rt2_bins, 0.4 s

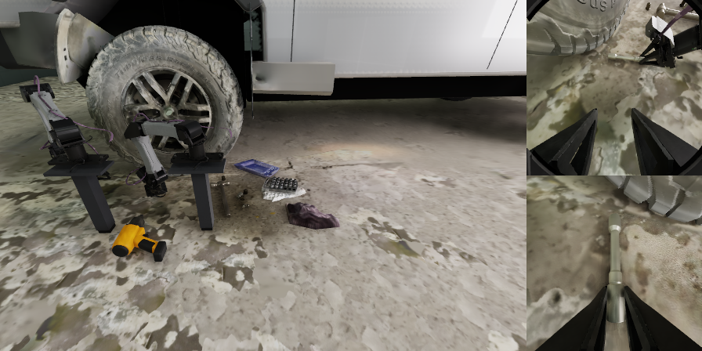R 270 92 14, 68 27 -68, 41 -91 4, 21. L 250 319 137, 40 -62 -68, -84 -55 1, 45. Camera -878 -454 789, 86 -4 -51, -4 -100 0

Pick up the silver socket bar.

0 130 109 129 128 129 187 255 128 128 128 128 128 128 128
